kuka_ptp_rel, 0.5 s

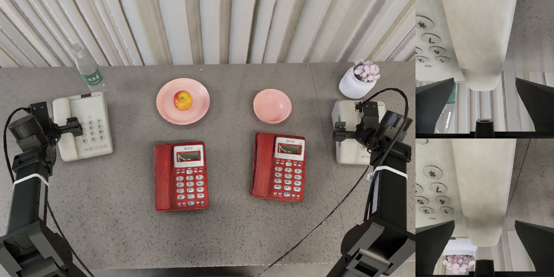R joints -24 130 114 -34 -17 -18, 560 -443 77, 66 2 -75, -1 100 1, 84. L joints 25 121 93 -13 10 8, 528 488 86, 75 20 -63, -26 97 0, 84. Camera 152 5 892, 39 1 -92, 4 -100 1

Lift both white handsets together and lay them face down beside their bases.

R: PTP_REL {A1 0.08, A2 0.63, A3 -1.74, A4 1.89, A5 0.08, A6 0.03}
L: PTP_REL {A1 0.00, A2 0.50, A3 -1.50, A4 2.03, A5 0.00, A6 0.00}
